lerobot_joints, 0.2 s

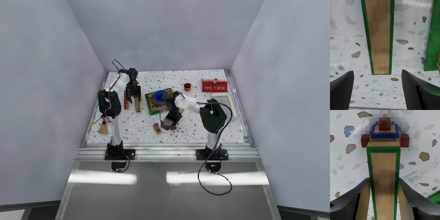R joints 47 105 78 -68 -12 -104, 220 -67 65, -20 10 -97, 50 86 -1, 31. L joints -11 124 110 -76 -1 -19, 381 227 89, 3 2 -100, 16 -99 -2, 55. Camera -208 -47 932, 51 5 -86, 1 -100 -5
{"right_j1.pos": 46.5, "right_j2.pos": 104.9, "right_j3.pos": 78.4, "right_j4.pos": -68.2, "right_j5.pos": -11.9, "right_j6.pos": -104.0, "right_grip.pos": 36, "left_j1.pos": -10.9, "left_j2.pos": 123.7, "left_j3.pos": 110.0, "left_j4.pos": -76.4, "left_j5.pos": -1.5, "left_j6.pos": -19.2, "left_grip.pos": 64}

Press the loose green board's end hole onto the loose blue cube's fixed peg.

{"right_j1.pos": 47.6, "right_j2.pos": 106.9, "right_j3.pos": 77.9, "right_j4.pos": -67.6, "right_j5.pos": -12.0, "right_j6.pos": -103.4, "right_grip.pos": 0, "left_j1.pos": -10.9, "left_j2.pos": 123.7, "left_j3.pos": 110.0, "left_j4.pos": -76.4, "left_j5.pos": -1.5, "left_j6.pos": -19.2, "left_grip.pos": 64}
